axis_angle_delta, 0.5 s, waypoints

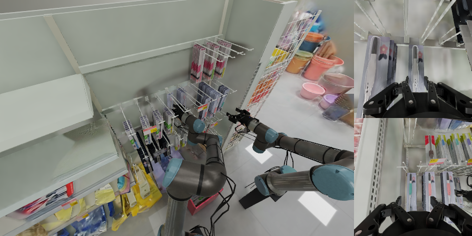R 497 -272 963, 98 0 -18, 0 100 0, 87. L 758 89 967, 97 15 -17, -15 99 0, 47. Camera 70 433 1690, 58 -34 -74, -50 -86 0

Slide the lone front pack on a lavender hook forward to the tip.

right position: 0.0 0.0 0.0; rotation: 0.08 -0.09 0.99 0.6; gripper: 8.8
left position: -0.9 0.1 0.2; rotation: 0.67 0.31 -0.67 0.2; gripper: 2.0
